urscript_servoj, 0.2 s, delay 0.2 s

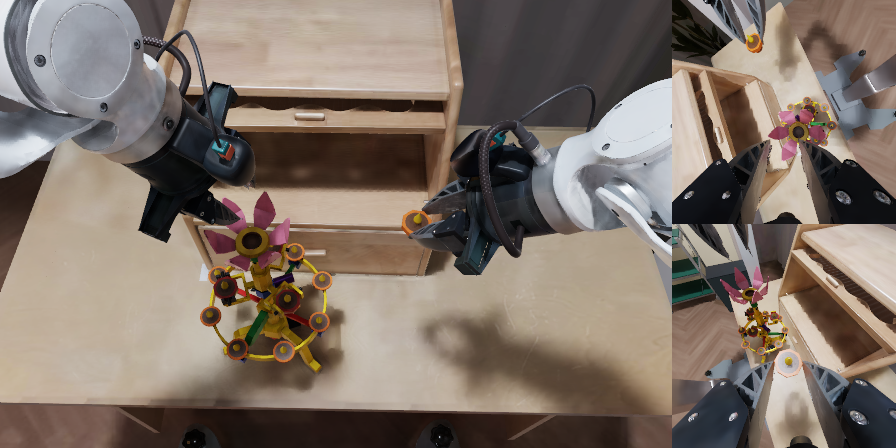R joints 47 -15 -32 -116 75 50 43, 394 -143 366, 27 58 -77, 91 -42 -1, 34. L joints -41 -47 15 -103 -41 30 -74, 397 54 419, 17 -30 -94, -87 39 -29, 35. Camera 94 -45 861, 52 -1 -85, -1 -100 0
servoj([0.8206, -0.2693, -0.5631, -2.0250, 1.3049, 0.8673, 0.7423]) # right
rq_move(157) # right
servoj([-0.7096, -0.8147, 0.2676, -1.7929, -0.7085, 0.5171, -1.2896]) # left
rq_move(154) # left

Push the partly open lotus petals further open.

rq_move(255) # right
servoj([-0.6378, -0.8475, 0.3087, -1.7152, -0.6660, 0.4528, -1.2501]) # left
rq_move(255) # left
